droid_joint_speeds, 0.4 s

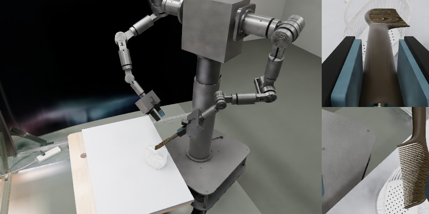R joints 152 -70 -42 67 2 26 -142, 325 -97 278, -13 72 -68, 95 29 12, 50. L joints -75 -96 140 -90 11 41 7, 330 62 250, 41 -57 -71, -81 -59 -1, 16. Torso joints 145. Base. Camera 1239 757 1201, -61 -56 -56, -68 73 0

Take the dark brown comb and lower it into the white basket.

[0.00, 0.00, 0.00, 0.00, 0.00, 0.00, 0.00, 0.39, 0.00, 0.00, -0.01, 0.06, 0.00, -0.06, -0.02, 0.89, 0.000, 0.000, 0.000, 0.000]
